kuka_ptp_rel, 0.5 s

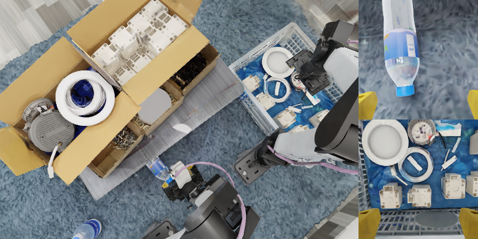R joints -60 89 45 -32 9 33, 124 -495 279, -1 -29 -96, -100 6 -1, 79. L joints -87 134 34 5 -38 -85, 111 37 102, 60 11 -79, -1 -99 -15, 89. Camera 148 -3 996, 15 -11 -98, -61 -79 0

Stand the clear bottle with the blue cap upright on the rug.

R: GRIP(79.6)
L: PTP_REL {A1 5.55, A2 6.93, A3 0.05, A4 8.77, A5 -3.27, A6 5.84}
L: GRIP(88.4)
